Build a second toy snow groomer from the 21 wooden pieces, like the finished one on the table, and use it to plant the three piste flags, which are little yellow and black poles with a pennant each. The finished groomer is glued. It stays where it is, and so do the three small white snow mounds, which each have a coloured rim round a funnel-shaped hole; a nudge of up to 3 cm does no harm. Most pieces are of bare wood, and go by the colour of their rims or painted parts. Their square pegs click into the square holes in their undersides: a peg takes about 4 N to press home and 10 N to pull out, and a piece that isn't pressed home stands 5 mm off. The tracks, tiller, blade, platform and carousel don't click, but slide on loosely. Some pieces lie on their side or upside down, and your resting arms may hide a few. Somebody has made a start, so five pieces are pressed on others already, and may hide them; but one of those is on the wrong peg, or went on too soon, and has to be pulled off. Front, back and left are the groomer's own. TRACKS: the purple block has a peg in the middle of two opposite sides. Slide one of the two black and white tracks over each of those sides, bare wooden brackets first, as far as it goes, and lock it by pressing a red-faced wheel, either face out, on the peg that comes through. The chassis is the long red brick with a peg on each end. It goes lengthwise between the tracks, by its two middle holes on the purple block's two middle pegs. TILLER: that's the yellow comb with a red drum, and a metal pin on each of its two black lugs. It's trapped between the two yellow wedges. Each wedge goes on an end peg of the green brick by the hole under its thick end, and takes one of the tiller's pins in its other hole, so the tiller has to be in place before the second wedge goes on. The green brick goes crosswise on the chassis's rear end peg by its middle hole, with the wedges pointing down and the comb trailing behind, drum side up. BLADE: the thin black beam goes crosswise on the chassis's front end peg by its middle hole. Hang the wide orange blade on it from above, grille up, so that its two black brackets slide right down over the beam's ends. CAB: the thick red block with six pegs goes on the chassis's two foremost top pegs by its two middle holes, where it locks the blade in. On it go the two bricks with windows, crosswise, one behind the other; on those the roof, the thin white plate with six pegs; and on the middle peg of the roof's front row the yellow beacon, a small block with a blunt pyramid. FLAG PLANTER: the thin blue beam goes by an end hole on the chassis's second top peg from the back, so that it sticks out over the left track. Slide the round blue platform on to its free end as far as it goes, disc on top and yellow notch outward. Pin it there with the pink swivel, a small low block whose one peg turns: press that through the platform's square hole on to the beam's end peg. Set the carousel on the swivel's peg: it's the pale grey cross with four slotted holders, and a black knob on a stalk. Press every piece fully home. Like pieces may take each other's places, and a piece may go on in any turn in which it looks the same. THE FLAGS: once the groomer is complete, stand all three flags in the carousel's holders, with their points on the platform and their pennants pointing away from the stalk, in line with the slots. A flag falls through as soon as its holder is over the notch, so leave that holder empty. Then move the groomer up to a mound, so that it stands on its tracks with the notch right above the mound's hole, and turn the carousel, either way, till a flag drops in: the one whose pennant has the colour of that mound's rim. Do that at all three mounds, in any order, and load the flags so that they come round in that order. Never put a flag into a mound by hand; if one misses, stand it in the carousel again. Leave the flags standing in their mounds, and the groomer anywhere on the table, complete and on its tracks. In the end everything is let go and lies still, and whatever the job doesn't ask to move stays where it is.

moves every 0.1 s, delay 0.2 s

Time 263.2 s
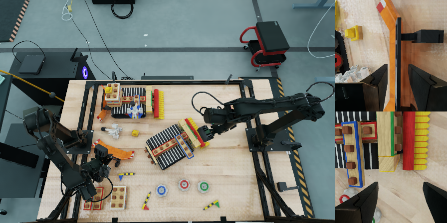C565 R548714320470595497585528545049 L434744303547569555476570433023

L501500500500500500488
hold
hold
hold
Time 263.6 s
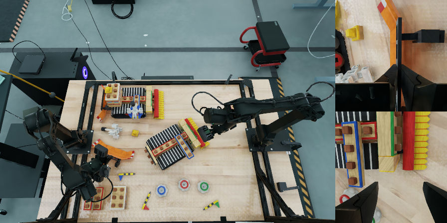C565 R548714320470595497585528545049 L434744303547569556476570433004

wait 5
L500493500
L500485500
L500475499499499499497
L501468498498497498497
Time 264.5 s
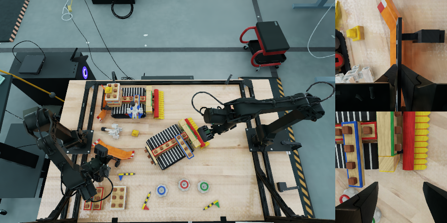C565 R548714320470595497585528545049 L434741303547569556476570433004

L505463496492487495497
L508462494486476492497
L511469492483470490497
L512477492483468490497
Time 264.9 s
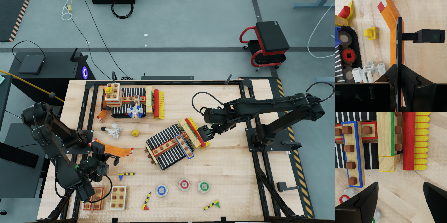C565 R548714320470595497585528545049 L435730302543571556487566426004

L515484493484467490497
L516487493485466489497
L517490494486466489497
L518492494486466489497
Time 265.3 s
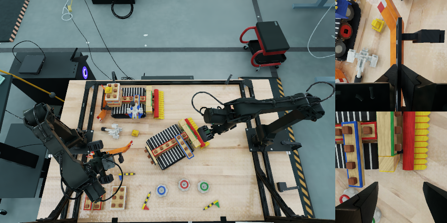C565 R548714320470595497585528545049 L441721299528579555531547417004

L520495495486465490497
L521497495487465490497
L523499497489465490497
L524501498490464490497
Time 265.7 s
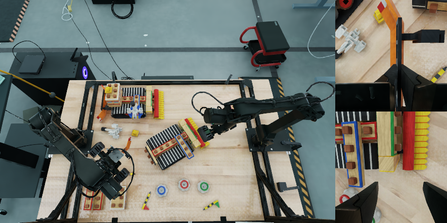C565 R548714320470595497585528545049 L449718297513586549577522440004

L525502500490464491497
L526504501490464491497
L527506503491464491497
L527507504492464492497
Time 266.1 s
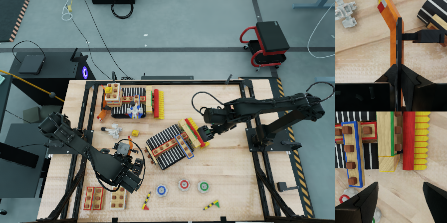C565 R548714320470595497585528545049 L458719296503591542597507478004

L528510506492463492497
L529513508492463493497
L523516507494471494497
L517518506496479496497
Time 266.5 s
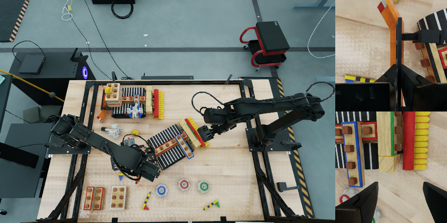C565 R548714320470595497585528545049 L470724299493595530594496534004

L508511503498490498497
L503503501499497500497
hold
hold
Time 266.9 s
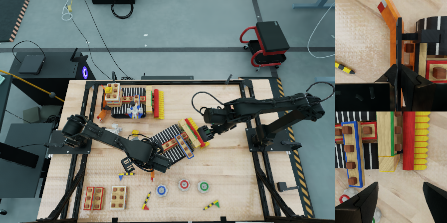C565 R548714320470595497585528545049 L474728300492597525586494551004

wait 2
L501501501
L502503503
L501502502
hold
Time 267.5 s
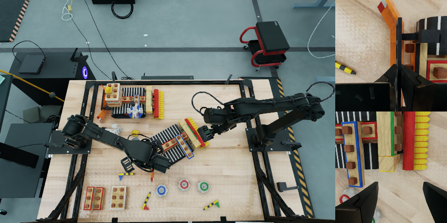C565 R548714320470595497585528545049 L474728300491597525586495551004

hold
hold
hold
hold
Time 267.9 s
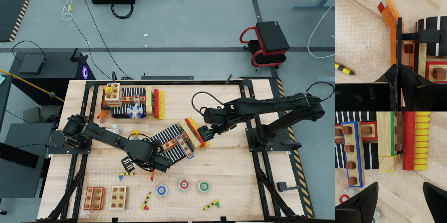C565 R548714320470595497585528545049 L475729301491597525586495551004

L501502500
L500504501499501501497
L500505501
L500504500
L500506500
L500508500
L500505500
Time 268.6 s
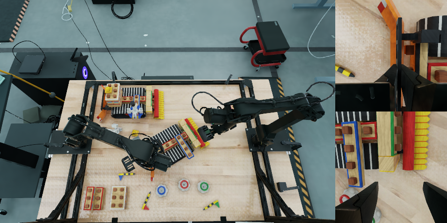C565 R548714320470595497585528545049 L474731301491597524587496550004

hold
hold
hold
L500505500
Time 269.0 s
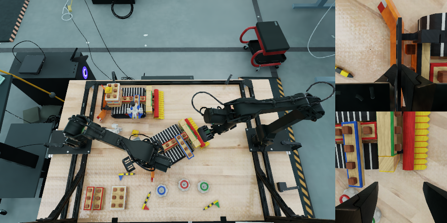C565 R548714320470595497585528545049 L475732301491597524587496550004

L500511500
L500513500
L500513500
L499508500
L499504501
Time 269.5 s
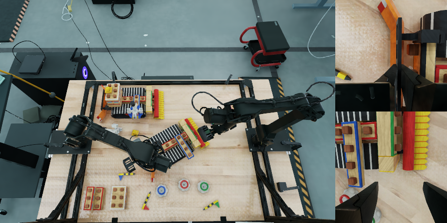C565 R548714320470595497585528545049 L475736301491597524587496550004

hold
hold
L499501501501499501514
L499501501501499501509
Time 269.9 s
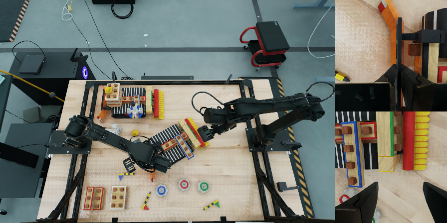C565 R548714320470595497585528545049 L475737301491597524587496550004

L501500500500500500506
hold
hold
hold
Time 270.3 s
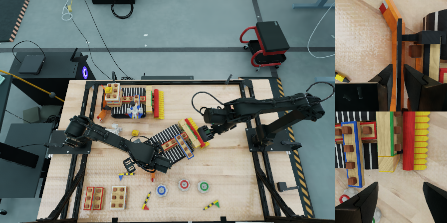C565 R548714320470595497585528545049 L475738301491597524586496550013

L500492498
L501485496
L502474494
L503467491
L502479494
L500494499
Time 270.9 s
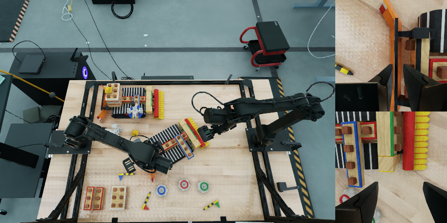C565 R548714320470595497585528545049 L475730299491597524586496550013

L500501500
hold
hold
hold
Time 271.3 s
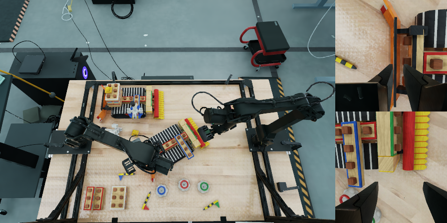C565 R548714320470595497585528545049 L476727298491597524586496550013

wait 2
R505498512503492499531
R510495524506483499531
R515500533508476498520
R517508536509472498500
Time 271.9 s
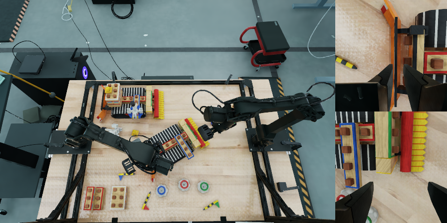C565 R549714323471596497582526551067 L476727298491597524586496550013

R520514536509471498500
R521515534508471498500
R522515531507471499500
R524515530507471499500
